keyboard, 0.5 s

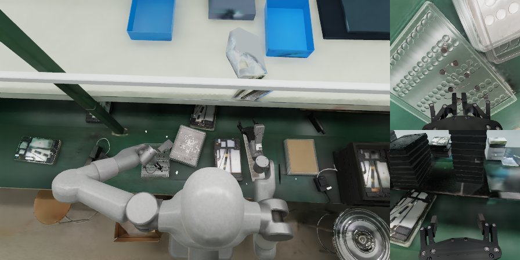R 277 1084 388, -11 29 95, 99 -1 12, 71. L -239 1262 187, -1 100 -1, 75 0 -66, 9. Camera 1282, -1 95 30, 100 1 0

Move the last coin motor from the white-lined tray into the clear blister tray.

L> a1 f6 e1 z15
